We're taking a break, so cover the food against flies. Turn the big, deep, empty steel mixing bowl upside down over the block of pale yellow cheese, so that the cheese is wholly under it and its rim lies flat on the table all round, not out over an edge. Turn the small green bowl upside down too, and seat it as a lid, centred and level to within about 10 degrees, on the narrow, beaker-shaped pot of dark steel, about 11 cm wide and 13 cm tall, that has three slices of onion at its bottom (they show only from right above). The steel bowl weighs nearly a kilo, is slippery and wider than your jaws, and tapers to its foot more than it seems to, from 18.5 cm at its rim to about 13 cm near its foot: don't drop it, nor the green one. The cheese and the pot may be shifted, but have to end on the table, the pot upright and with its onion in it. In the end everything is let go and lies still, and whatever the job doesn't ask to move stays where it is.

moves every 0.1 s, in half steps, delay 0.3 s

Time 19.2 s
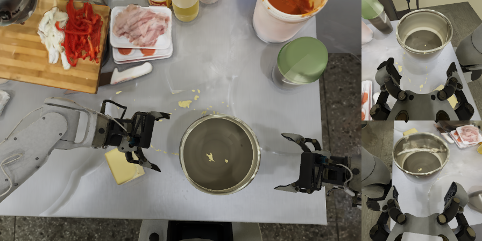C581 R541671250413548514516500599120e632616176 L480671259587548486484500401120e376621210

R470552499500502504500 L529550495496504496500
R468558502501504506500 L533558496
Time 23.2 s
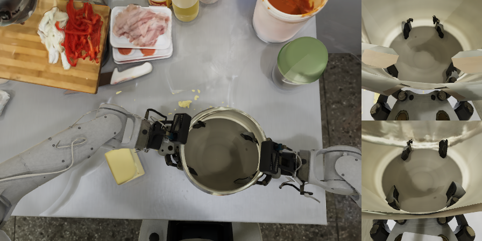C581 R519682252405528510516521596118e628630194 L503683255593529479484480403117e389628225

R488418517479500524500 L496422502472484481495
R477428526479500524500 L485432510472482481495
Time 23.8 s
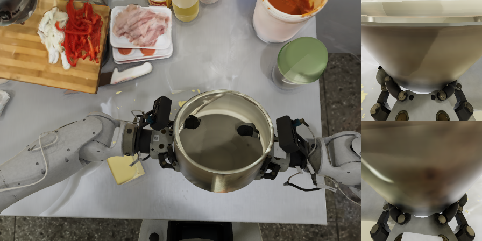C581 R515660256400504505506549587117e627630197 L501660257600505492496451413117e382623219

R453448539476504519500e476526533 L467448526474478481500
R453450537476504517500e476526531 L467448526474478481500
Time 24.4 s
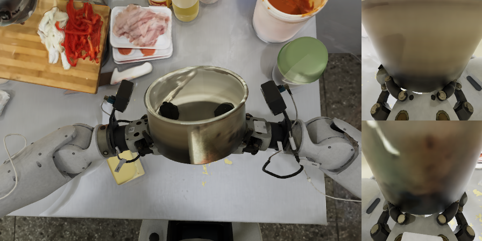C581 R503646269402487512499573568117e621635208 L489647268597487520504427432116e375620208

R479472510493502505500 L492470501495494491500
R488480503 L503478494
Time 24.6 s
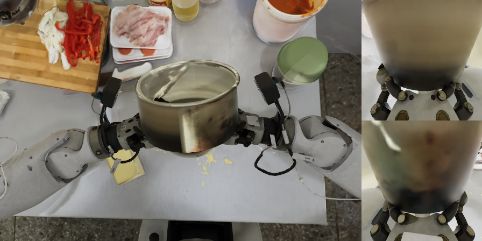C581 R499642272403484516497579561117e619636211 L486643272594485530506421439116e373618205

R491484495 L507482491
R493486493 L509484491
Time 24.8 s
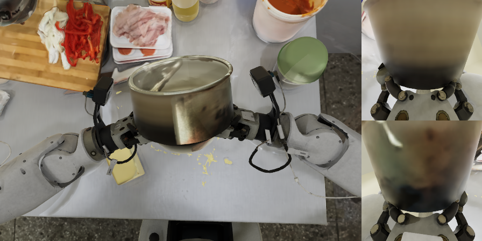C581 R496640275403483519497582557117e618637213 L483640274592484535507418443116e372617202

R493486493 L509484491
R493488493 L509484491
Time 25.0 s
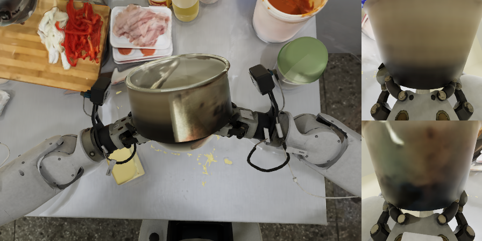C581 R496639275403483520497583556117e618637213 L483640274592483537507417444116e372617202

R493488493 L509484491
R493486493 L509484491
R493488493 L509484489
R487488490498498502490 L503484488498504496490
R481488490494498503490 L498486486495504495490
R468492484486498502490 L484488480486506496504
R454496479478498499504 L473492477478506495500
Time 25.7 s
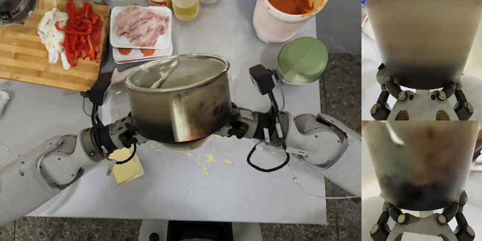C581 R496639275404483520497583555117e618637213 L482640274591484537507417445116e372617201

R443498473472498499500 L461494471474506495500
R437498471468500500490 L455494471470506495500
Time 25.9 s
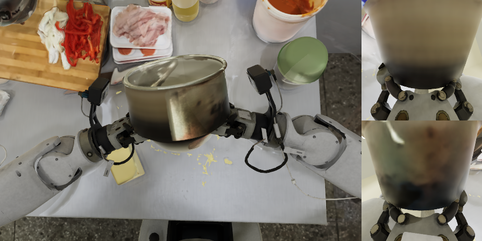C581 R494639275404484521497585552117e617637214 L481640274591485538507415449115e371616200

R435498470468500500490 L453494470468506494500
R435498470468500500504 L455494469468506494500
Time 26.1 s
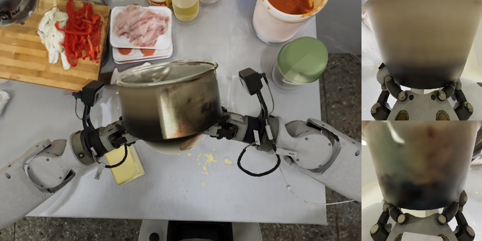C581 R490640274404487523498590543117e616637215 L476641272591488539506410458115e370614195

R433498470466500500500 L455494469468506494500
R433498468466498502500e459532525 L455494469468508494500
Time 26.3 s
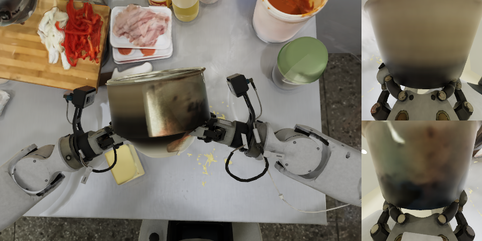C581 R484641272404491526500595531117e614639217 L470642270592492539504405470115e369612190

R438498463468498502500e457536521 L458494465468508494500
R440498459466498502500 L462492461470506495500
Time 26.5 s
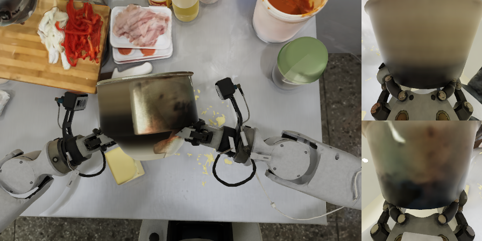C581 R478643270404496528501598518116e611640220 L464643268592496540503402483115e368610184

R448498446466496502500 L470494446470502495500
R457500435468494502500 L477496435468500494500
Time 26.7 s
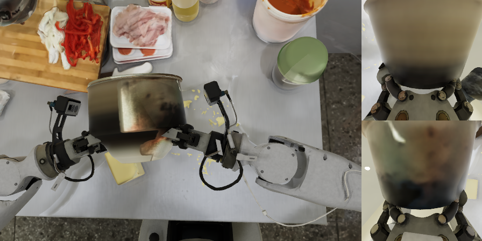C581 R472644267404500529502600505116e607643222 L458644266592500539502400497115e367609179

R475498453482494502500 L495492453482502496500
R481500454484494502500 L499494454484500496500e510468465
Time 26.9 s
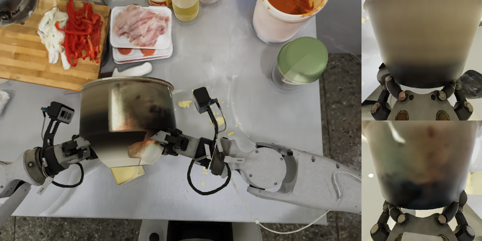C581 R467645263404504529502600491116e604646224 L453645262592504539501400509114e368607173

R477504439474494501500 L495500435476498495500e515456453
R478504445478494499500 L499500443480500496500
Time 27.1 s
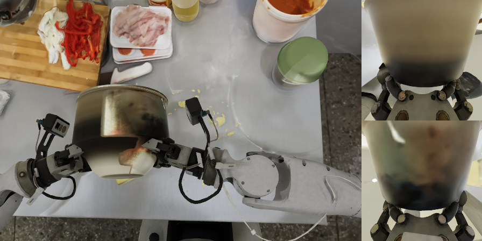C581 R463646258404507527502598481116e602648225 L450646257592508539500402520114e368604166

R480502445480494500500e481528494 L498498445481500494500
R478504433474492499500e477534491 L496500433475500493500
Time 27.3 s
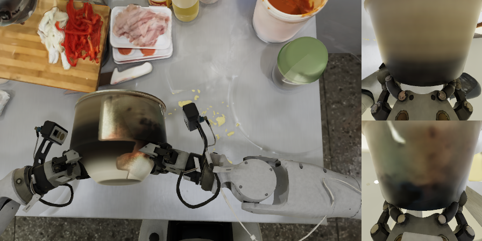C581 R462647254404509526502596474116e601649225 L448647252591510540499404527114e369601162

R480504443478492501500 L498498445479500493500
R480502445478494501500 L498498445481500494500
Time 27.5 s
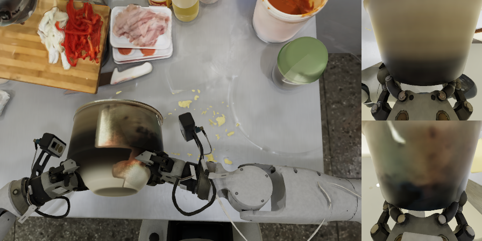C581 R460648249404512524504594466116e599651224 L447648247591513540498406534114e371597157

R478506433472494499500 L493500435475498493500
R481502441480492500500 L494500449479498493500
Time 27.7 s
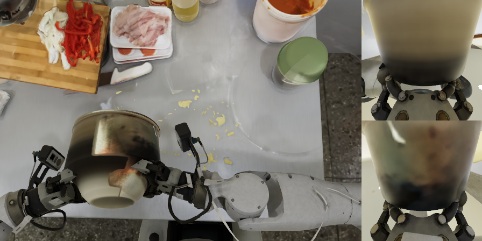C581 R458649243403515521505590457116e597654223 L445649241590516540496410543114e373594153

R482510448480492500500 L495510455479498493500
R478520443472494499500 L494520451473496493500e514464498
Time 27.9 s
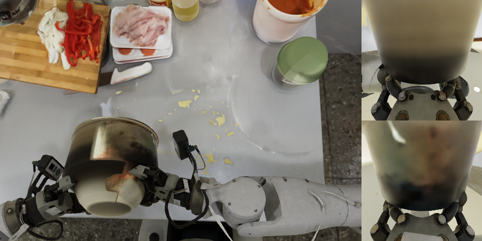C581 R457651238403518518506586449116e595656223 L444650235590518540495414551113e376591149

R479540457470494499500 L496540465471498493500e497480522
R483554476472494499500 L500554484473500493500
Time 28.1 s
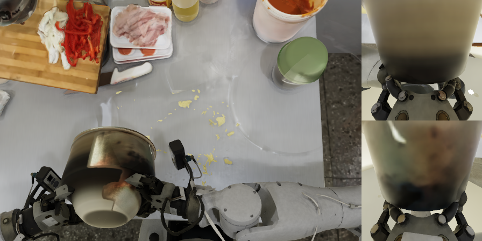C581 R455652234403520515508582443116e593658223 L442652231590520539493418557113e378588146

R489562495474496499500e493528475 L506560501475502493500
R489562505476498499500e493526475 L509562511477502493500
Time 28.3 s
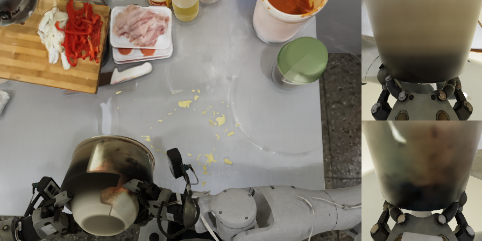C581 R453657229403524511510573433116e591661221 L440657226589524538490427567113e378586148

R491538505484498500500 L511538511487502492500
R491526509480498502500 L510526517483502492500
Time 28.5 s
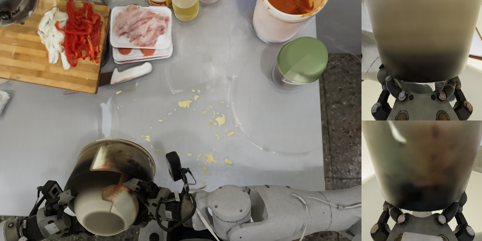C581 R452663228404525509512568428116e591662220 L440662226589526537489432573113e376587151

R488528519472498501500 L509528525475502491500
R486520531468500498500 L508520537471502491500
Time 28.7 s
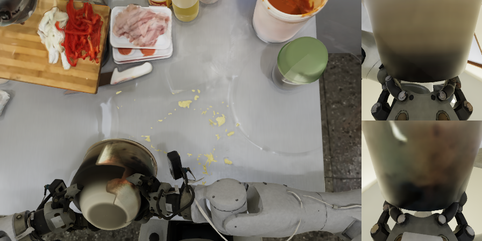C581 R452670230404528507513562423116e591665218 L440669227589528535488438578114e373590156

R484506534466500498500 L507508541469502490500
R484502536466498500500 L507504543471502491500
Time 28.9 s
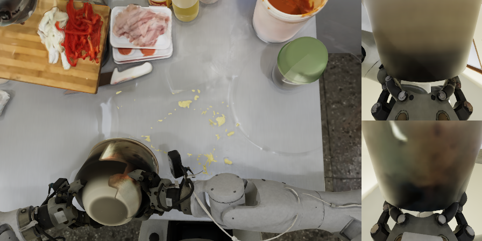C581 R452674231404529504513555418116e590665217 L439673229590529533487446583114e372593160

R484502534466498500500 L509504543471502491500
R484504530468500500500 L510508537471502491500
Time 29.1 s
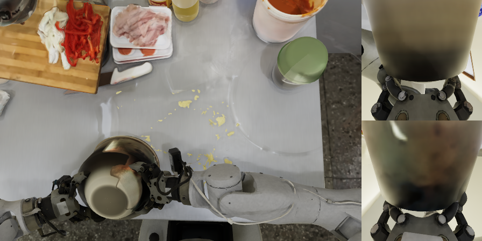C581 R451678235405532500514543411116e588666218 L439676232590531529486457589114e370597164

R483502522474500501500 L510506531477502489500
R484500516480500502500 L511504523483502490500
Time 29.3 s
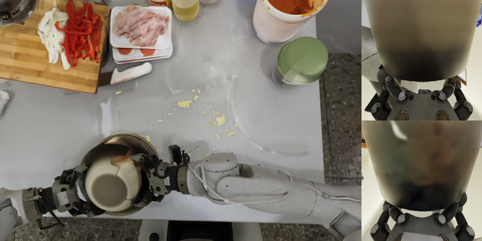C581 R451680238406533496515531406116e586666219 L438678236591533525485469594114e369600168

R487490509490500503500 L514494516493502493500
R487488507492498503500 L515492514495502493500
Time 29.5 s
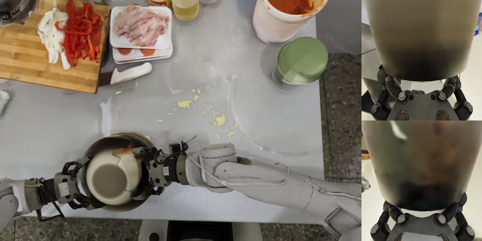C581 R450682242406534492515520403116e584666220 L438681239591534521485481597114e368603171

R487488505489498505500e482508500 L515494512491500493500
R487490505489500505500e482508498 L515496512491502493500
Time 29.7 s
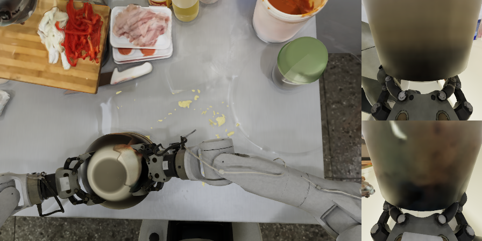C581 R450684243407535491515514402116e583666221 L438682241592534519484486598114e368605174

R486488502487500505500 L513496510491502493500
R487488505490498503500 L513494512493502493500
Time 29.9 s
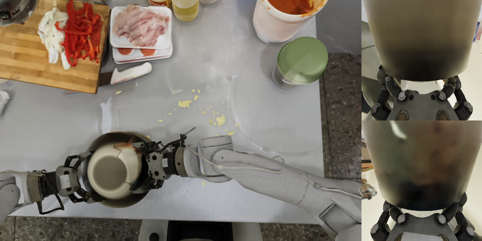C581 R450685244407535489515510402116e582666221 L438683242592534519484490598114e367606175

R487486505491498505500 L513494512495502493500
R487486505491500505500 L515494512495502493500
